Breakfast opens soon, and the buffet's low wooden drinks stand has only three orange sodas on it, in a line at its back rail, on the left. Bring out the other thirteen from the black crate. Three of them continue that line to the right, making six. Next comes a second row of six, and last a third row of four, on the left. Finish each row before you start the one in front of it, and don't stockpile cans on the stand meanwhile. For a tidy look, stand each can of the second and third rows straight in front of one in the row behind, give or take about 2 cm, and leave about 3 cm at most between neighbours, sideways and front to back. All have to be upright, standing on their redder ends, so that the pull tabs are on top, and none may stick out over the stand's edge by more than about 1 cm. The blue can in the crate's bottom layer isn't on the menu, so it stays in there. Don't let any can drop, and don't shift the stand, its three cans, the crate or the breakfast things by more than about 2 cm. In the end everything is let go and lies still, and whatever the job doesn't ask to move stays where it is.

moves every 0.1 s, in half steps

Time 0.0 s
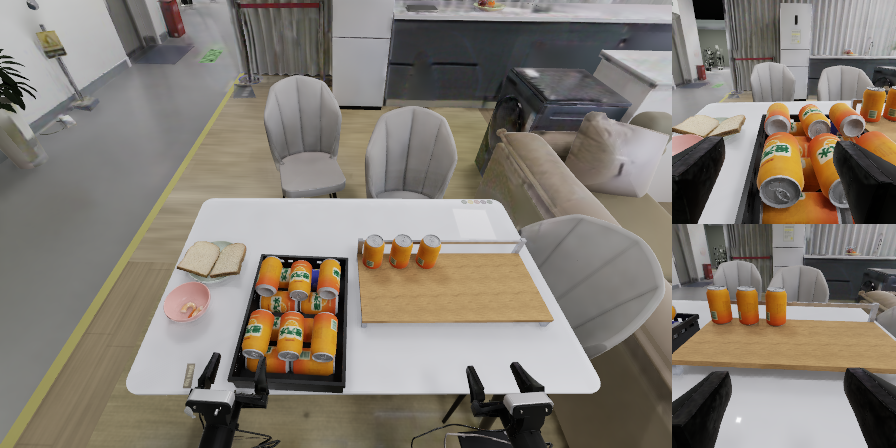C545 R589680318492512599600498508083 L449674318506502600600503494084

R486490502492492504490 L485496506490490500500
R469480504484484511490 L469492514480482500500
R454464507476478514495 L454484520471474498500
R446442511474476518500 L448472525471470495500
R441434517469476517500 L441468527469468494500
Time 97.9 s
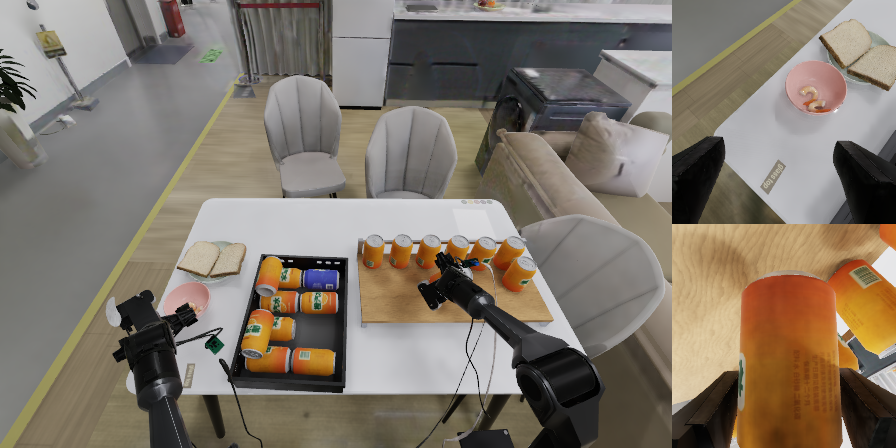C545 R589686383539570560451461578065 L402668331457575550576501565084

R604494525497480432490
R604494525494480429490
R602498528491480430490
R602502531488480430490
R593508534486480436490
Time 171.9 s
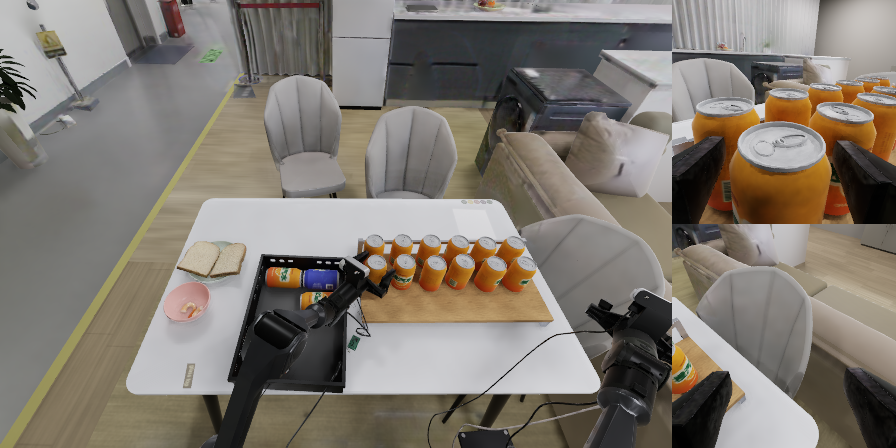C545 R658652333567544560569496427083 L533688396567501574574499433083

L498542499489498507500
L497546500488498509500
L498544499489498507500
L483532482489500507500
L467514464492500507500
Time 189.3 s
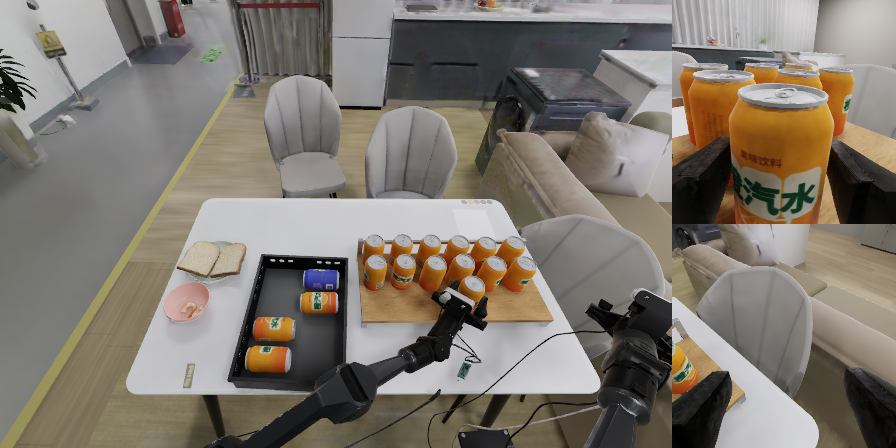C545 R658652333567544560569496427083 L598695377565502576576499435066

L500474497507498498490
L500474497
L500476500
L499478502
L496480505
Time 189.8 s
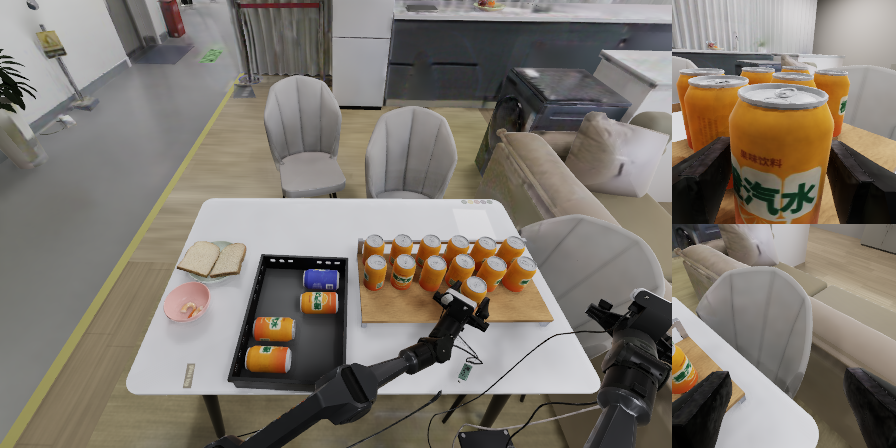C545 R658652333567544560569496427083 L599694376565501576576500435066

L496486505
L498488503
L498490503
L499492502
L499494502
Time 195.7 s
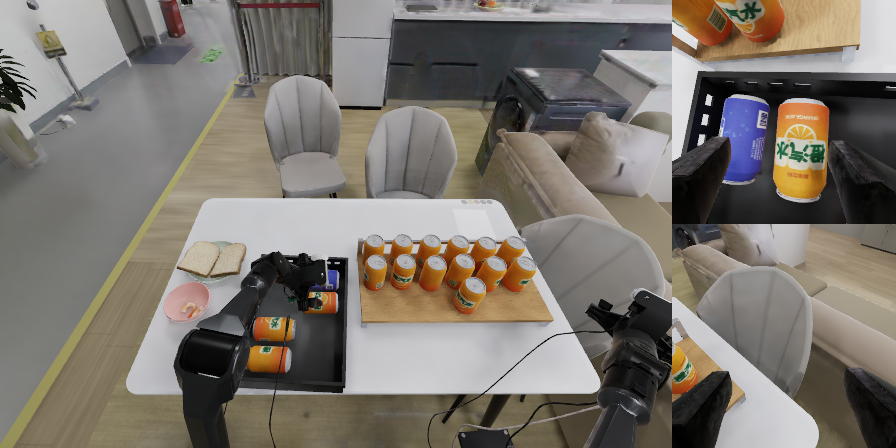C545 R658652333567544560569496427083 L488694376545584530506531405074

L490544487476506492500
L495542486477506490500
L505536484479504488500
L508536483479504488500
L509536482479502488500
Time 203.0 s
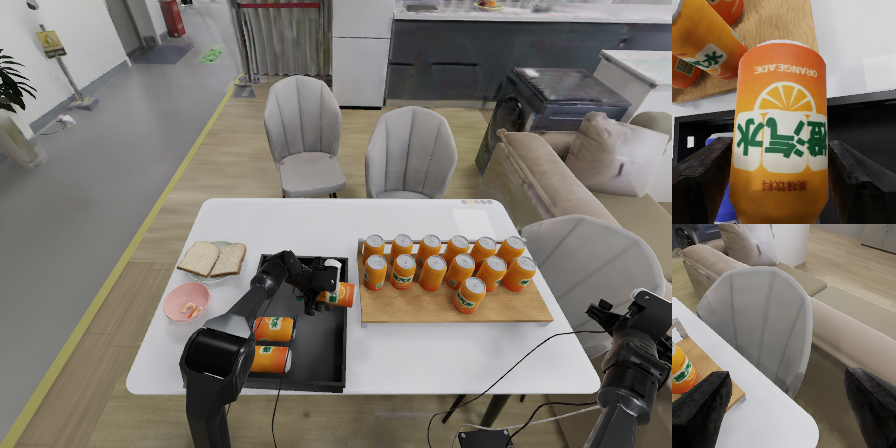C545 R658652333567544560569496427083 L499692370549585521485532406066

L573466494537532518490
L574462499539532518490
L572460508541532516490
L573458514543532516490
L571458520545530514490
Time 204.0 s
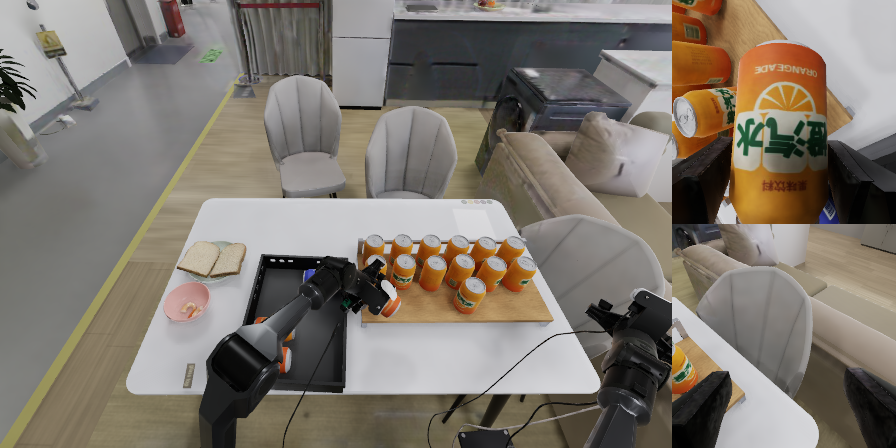C545 R658652333567544560569496427083 L527682367543584534438555443066

L576456539553528513490
L576452539556528513490
L578448540557528511490
L578446540559528513490
L579446538559528513490
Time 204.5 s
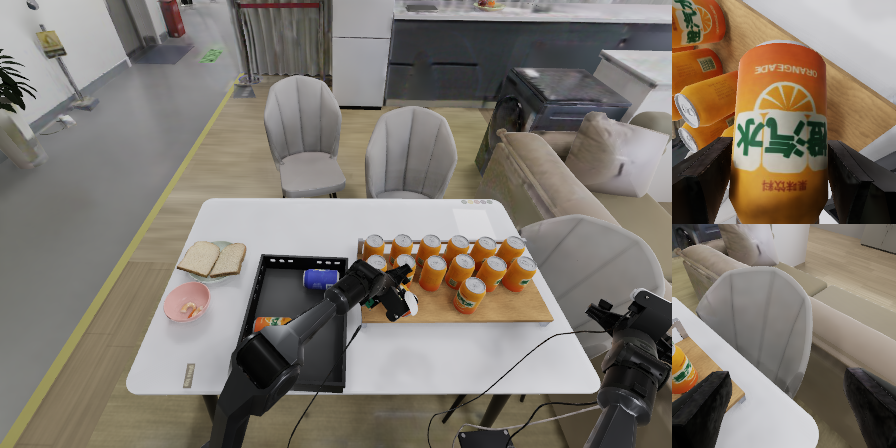C545 R658652333567544560569496427083 L541681369540580544422555470066

L582442538560528511490
L583442537561530509490
L583440537563530511490
L583438534563530511490
L584436529564530512490
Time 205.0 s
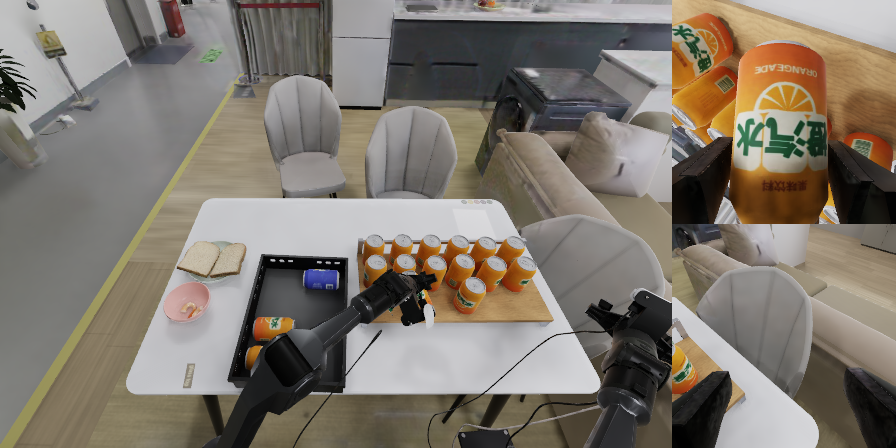C545 R658652333567544560569496427083 L554682371539574554412548497066

L584434525565532510490
L586434523565532510490
L584436519565532510490
L583438517564534512490
L577448514563536513490
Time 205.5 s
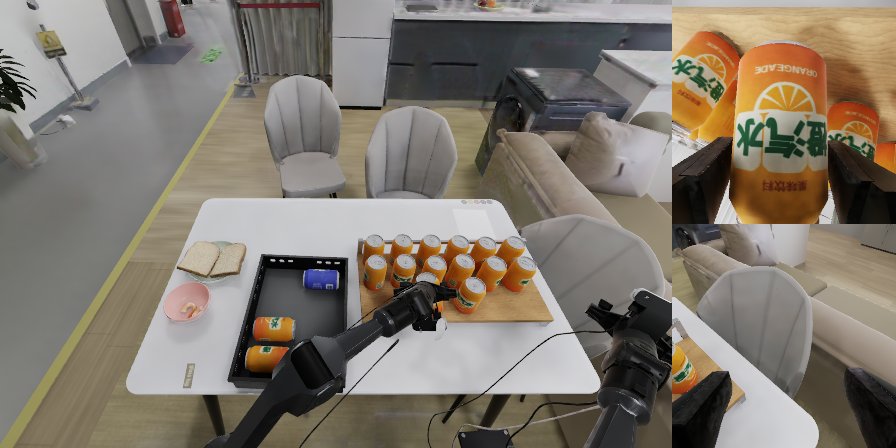C545 R658652333567544560569496427083 L566686373539566564408532523066

L574454512562536515490
L560458511556536513490
L551458509550534511490
L542450507544530509490
L535448507541528506490
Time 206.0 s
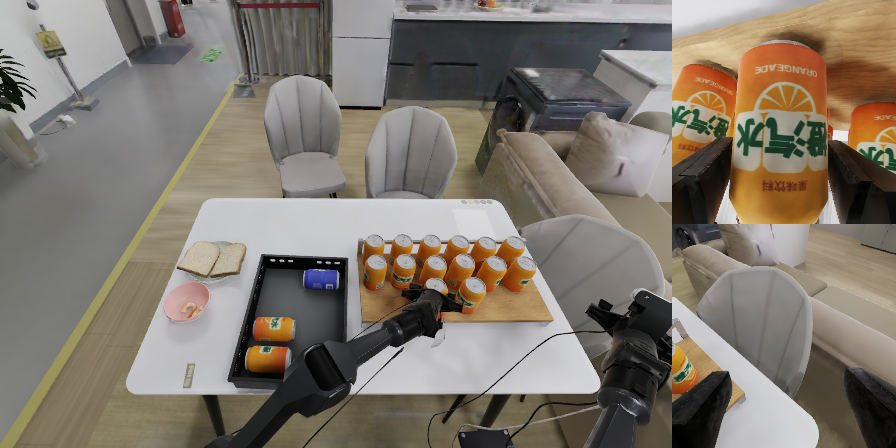C545 R658652333567544560569496427083 L572693374541559569410516540066

L530450503538526507490
L529456502535524507490
L526462502531522506490
L524460501526520505490
L522464502526520505490
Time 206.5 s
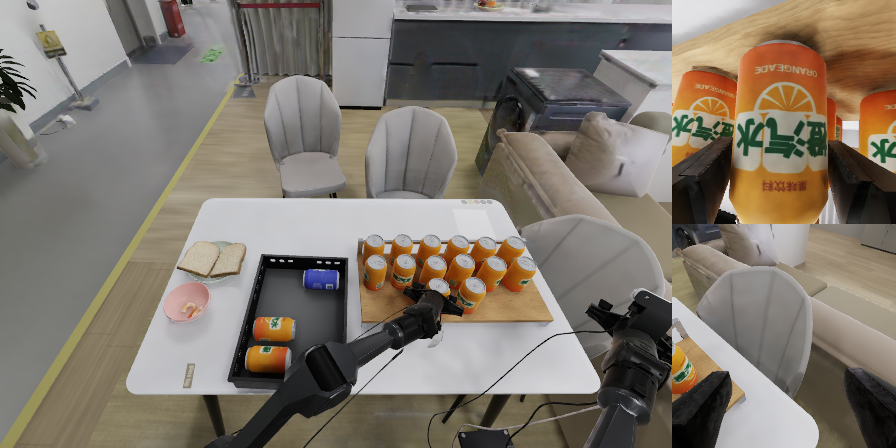C545 R658652333567544560569496427083 L574693374544556570412509547066

L520470500527520508490
L520474500525520510490
L519474502522518507490
L517472501521516506490
L516472502520514503490
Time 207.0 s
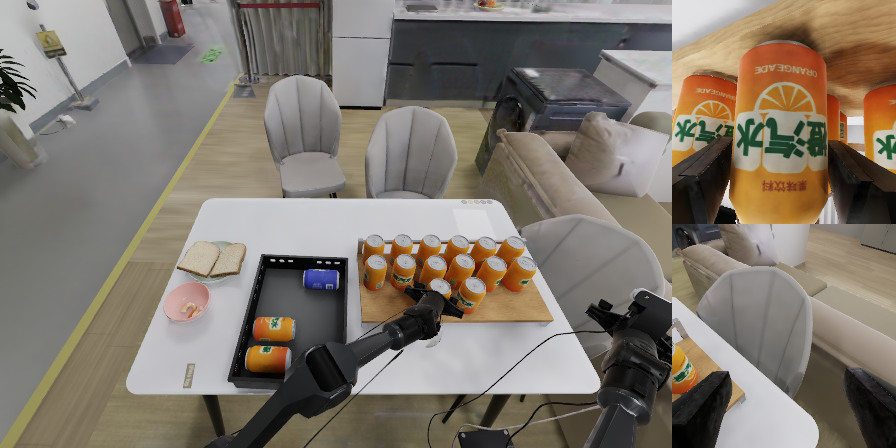C545 R658652333567544560569496427083 L574693374545555571414505551066

L516472502519514502490
L516472502519514502490
L516472502518512503490
L514474501516510502490
L510474503514508501490
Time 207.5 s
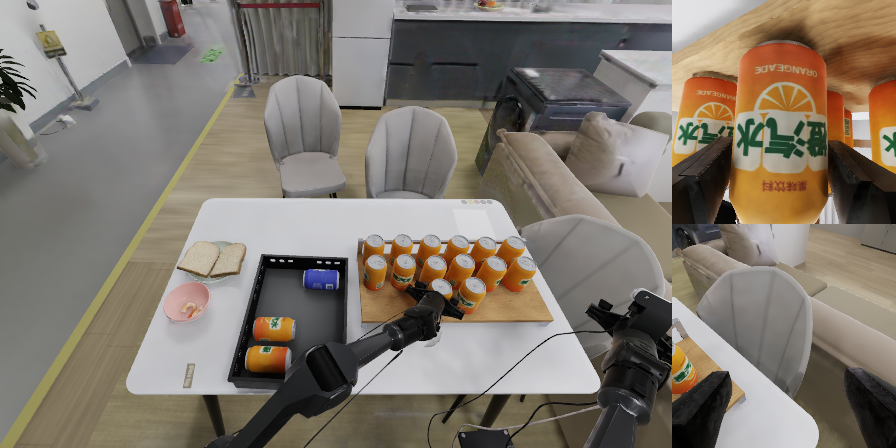C545 R658652333567544560569496427083 L575693374546553571416501554066

L509476502510506500490
L506476499507504498490
L503478500
L503480500
L501480498
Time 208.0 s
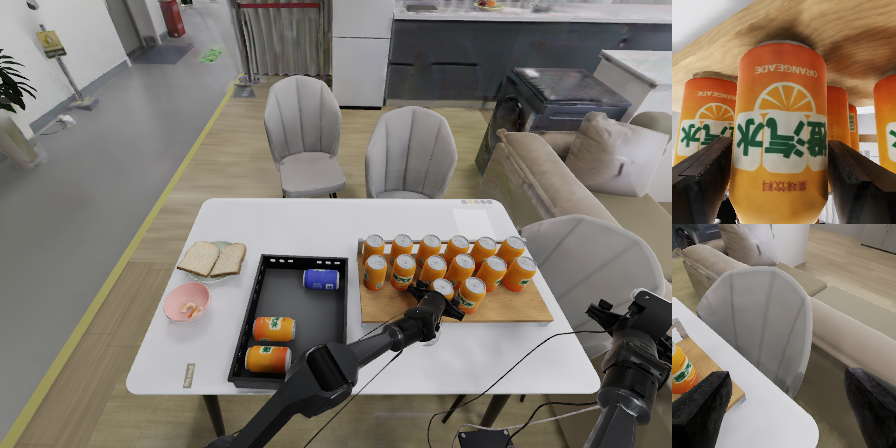C545 R658652333567544560569496427083 L576693375548551571417499556066

L500482500
L500486500
L500490500
L500496500
hold
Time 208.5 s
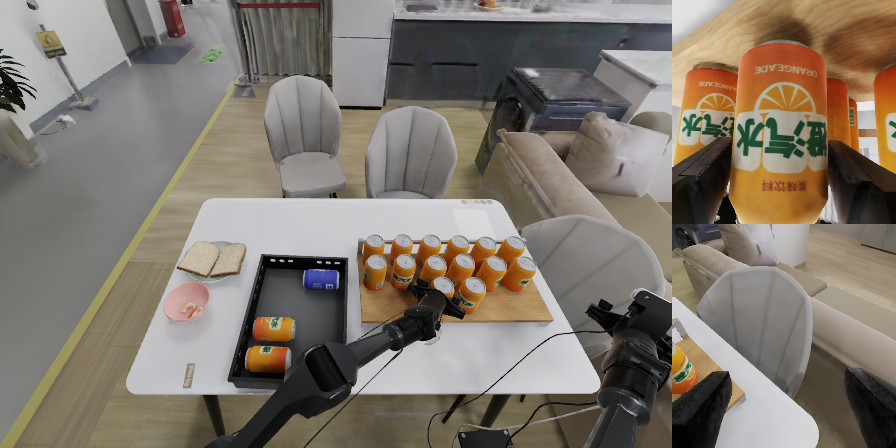C545 R658652333567544560569496427083 L576691375548550572417500556066

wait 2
L504504501
L506508502
L508512503
L508518503
L506522502
L504522501
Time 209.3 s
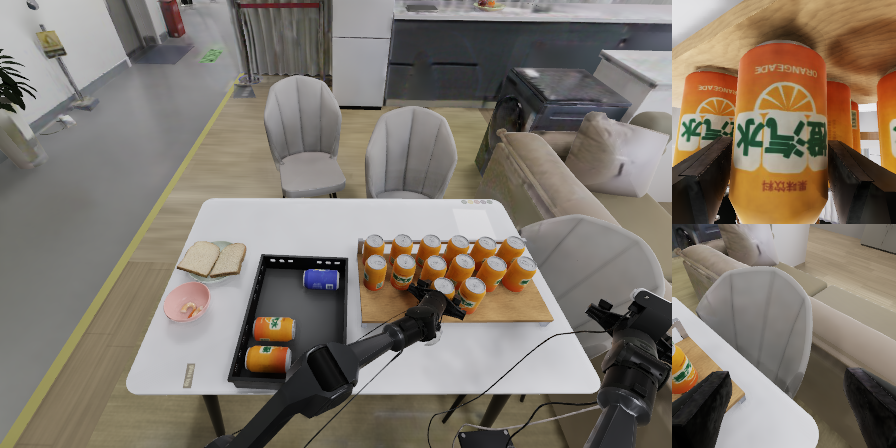C545 R658652333567544560569496427083 L577692375548550572417500556066

L504516501499500502519
L503512500499500502519
L502512501500500503515
L497528500
L494540501495498506500
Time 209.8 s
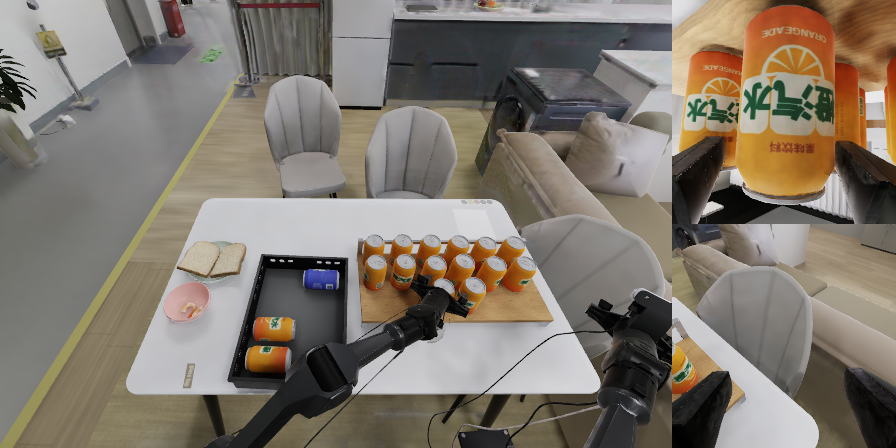C545 R658652333567544560569496427083 L578688375551546573418501557083

L494544501494498508500
L494542501494498508500
L480528480495496506500
L467508461495496506500
L454490444496494502500
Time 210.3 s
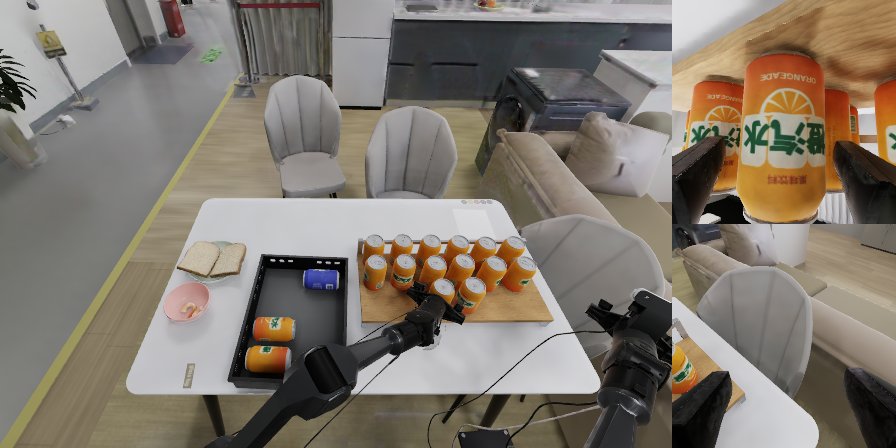C545 R658652333567544560569496427083 L575693371548551571417500556083

L449474438497494500500
L441478442495490496500
L432490447492486497500
L421504462488478496500
L411512474484470495500
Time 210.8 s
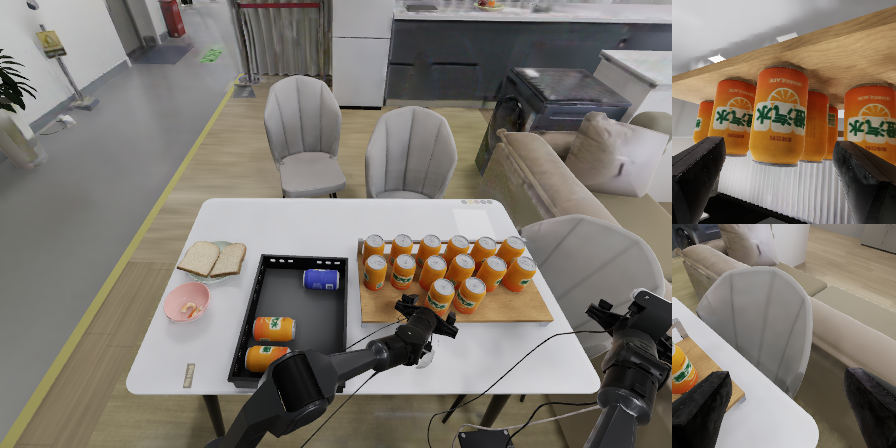C545 R658652333567544560569496427083 L564687358547552571415508552083

L405518492481462492500
L398522504478456493500
L399526513476452492491
L397532519473450492491
L393534524472448494500
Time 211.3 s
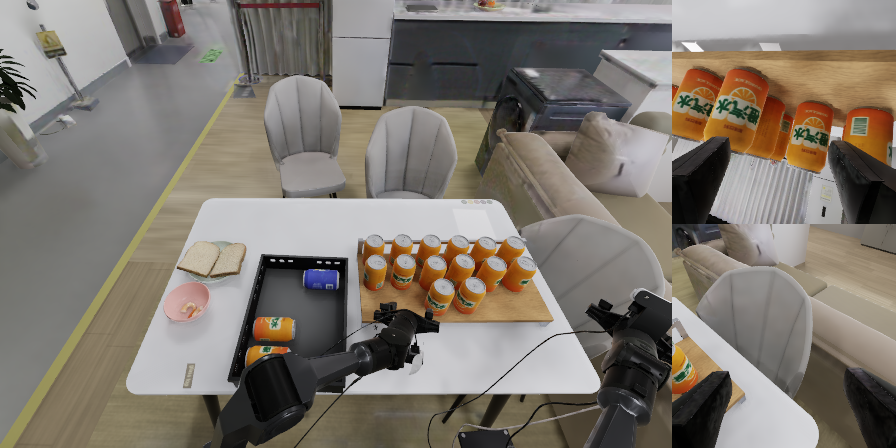C545 R658652333567544560569496427083 L549686357536558573407523528075

L390538524474448495500
L390540521474448495500
L390542518472448496500
L387542516472448496500
L386542513472448496500
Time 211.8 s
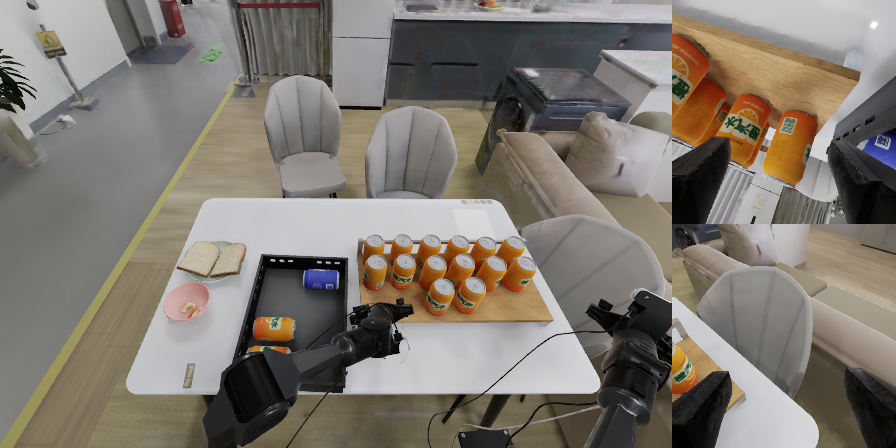C545 R658652333567544560569496427083 L531688360519568571406533493075

L387544509472448496500
L390546505474450498500
L389548500473450499500
L388550497473450499500
L388550494471448498500
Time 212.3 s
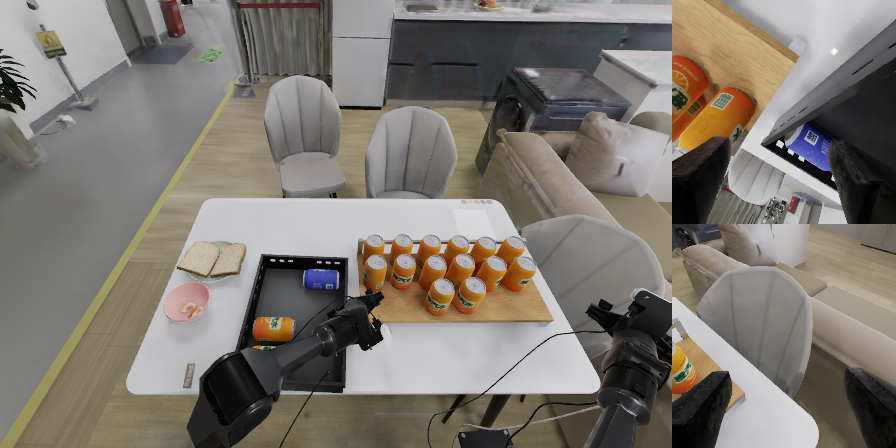C545 R658652333567544560569496427083 L512689361503576565417538460075

L391550491471448498500
L393552488471448498500
L394552486471448498500
L397554483471448498500
L398554482471448498500
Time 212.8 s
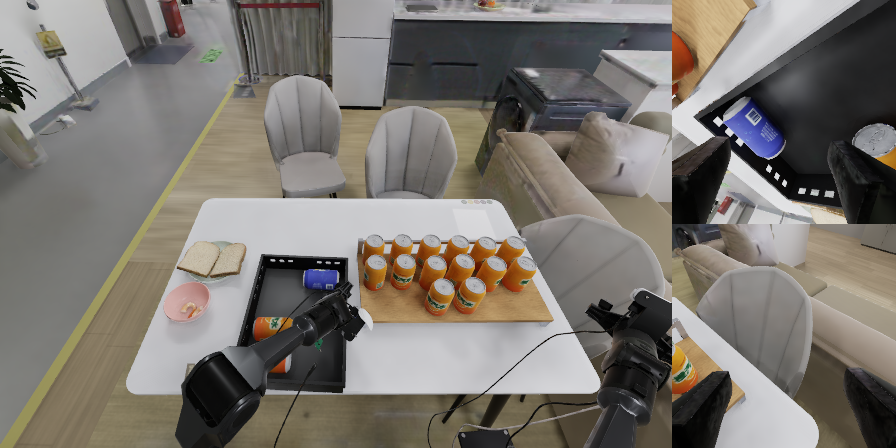C545 R658652333567544560569496427083 L494692361491584554438537431075

L403554478470448497500
L404554476468448498500
L410554473468450498500
L411554471468450495500
L437548474476464499500
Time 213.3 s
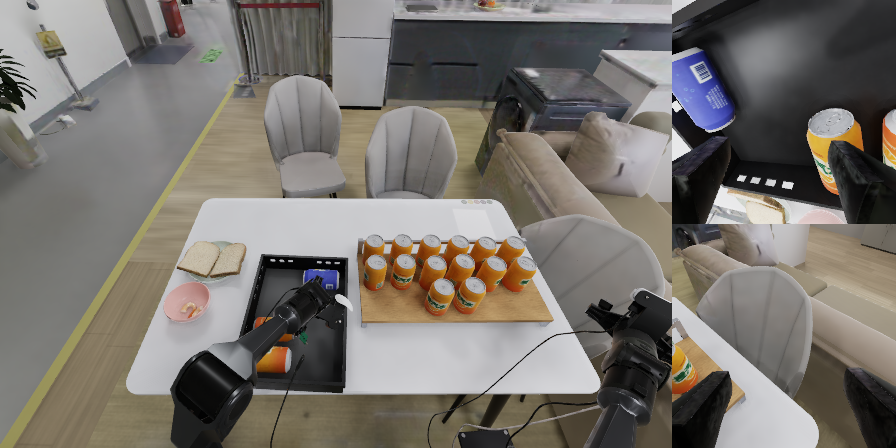C545 R658652333567544560569496427083 L478694360483590539465532412075

L444546472476466499500
L446548471473466499500
L446548471473468499500
L451546472476470499500
L460544474477472500500
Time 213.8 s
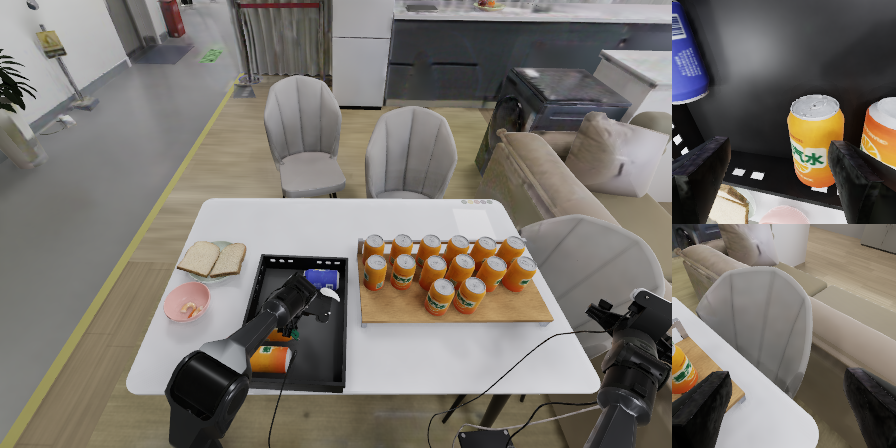C545 R658652333567544560569496427083 L471696358481593530483527405075

L465542473477476500500
L468542473477478500500
L476540476479484501500
L477540477479484501500
L476540476479482501500
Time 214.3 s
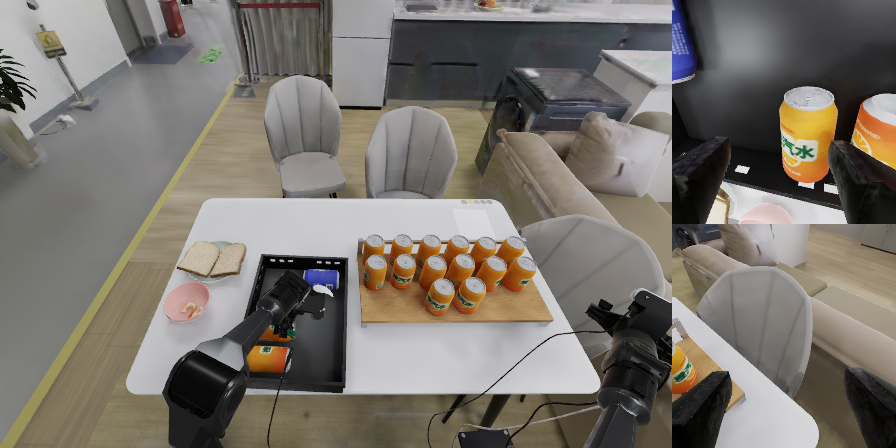C545 R658652333567544560569496427083 L467696357481595526492525403075

L473540476477480500500
L476540476479482501500
L482540478480488502500
L489540479480492502500
L490540480480492502500
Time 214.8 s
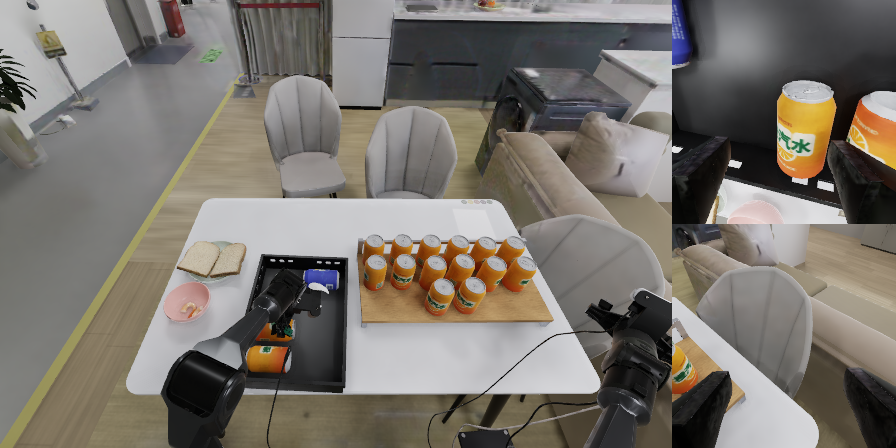C545 R658652333567544560569496427083 L465696357481595523498523403075

L490540480482492504500
L490540480482494504500
L491532483485494503500
L494520485489496501500
L496512489494498501500
